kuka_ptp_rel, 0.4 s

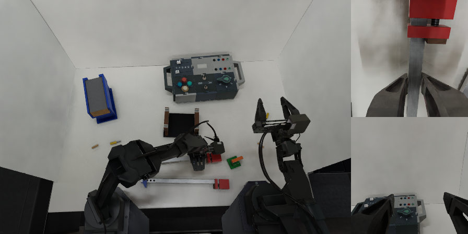R joints 2 -55 68 1 -13 1, 291 -283 380, 100 5 -1, 5 -100 -4, 67. L joints -61 28 18 0 45 25, 198 -51 39, -1 2 -100, -100 -7 1, 15. Camera -20 32 1017, 39 -1 -92, -4 -100 -1

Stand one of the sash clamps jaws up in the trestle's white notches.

L: PTP_REL {A1 0.55, A2 -6.45, A3 -1.86, A4 -1.07, A5 8.31, A6 0.37}
L: GRIP(0.0)
